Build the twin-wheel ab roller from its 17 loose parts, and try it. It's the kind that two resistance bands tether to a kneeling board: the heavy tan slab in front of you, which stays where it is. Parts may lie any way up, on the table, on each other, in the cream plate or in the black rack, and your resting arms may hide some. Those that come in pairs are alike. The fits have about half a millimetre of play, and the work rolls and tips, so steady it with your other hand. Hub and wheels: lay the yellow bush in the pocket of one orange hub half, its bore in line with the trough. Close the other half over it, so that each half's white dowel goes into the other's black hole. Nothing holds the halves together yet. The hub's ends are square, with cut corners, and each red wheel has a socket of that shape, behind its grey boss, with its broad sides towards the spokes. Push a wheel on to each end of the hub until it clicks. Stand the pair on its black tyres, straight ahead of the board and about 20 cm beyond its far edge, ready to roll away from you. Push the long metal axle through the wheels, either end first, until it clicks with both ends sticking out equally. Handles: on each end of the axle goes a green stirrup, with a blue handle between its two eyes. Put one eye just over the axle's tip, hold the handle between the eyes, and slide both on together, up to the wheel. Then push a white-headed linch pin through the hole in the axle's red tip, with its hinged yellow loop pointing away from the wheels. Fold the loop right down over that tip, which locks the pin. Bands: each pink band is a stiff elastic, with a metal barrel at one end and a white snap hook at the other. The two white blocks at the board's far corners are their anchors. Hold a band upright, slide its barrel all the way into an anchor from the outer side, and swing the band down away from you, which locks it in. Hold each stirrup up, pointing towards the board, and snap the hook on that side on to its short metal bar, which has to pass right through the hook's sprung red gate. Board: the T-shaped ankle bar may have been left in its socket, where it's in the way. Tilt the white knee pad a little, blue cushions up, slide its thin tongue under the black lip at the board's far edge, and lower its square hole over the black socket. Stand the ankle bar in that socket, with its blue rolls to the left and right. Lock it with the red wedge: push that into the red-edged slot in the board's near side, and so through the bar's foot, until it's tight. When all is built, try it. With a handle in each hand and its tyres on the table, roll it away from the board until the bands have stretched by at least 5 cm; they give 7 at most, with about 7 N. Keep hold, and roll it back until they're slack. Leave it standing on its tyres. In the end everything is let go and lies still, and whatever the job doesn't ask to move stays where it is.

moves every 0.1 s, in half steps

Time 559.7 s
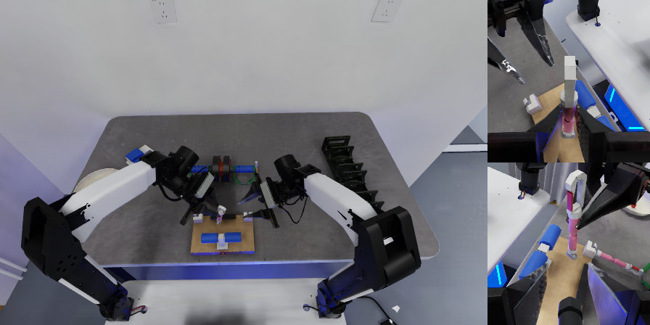C549 R493661343415549481468480593038 L479663337570568476457513411012

R501502502 L532482500502506487490
R501502504 L528482501502506489490
R501504504 L525484500503506490490
R501504502 L523484499501504491490
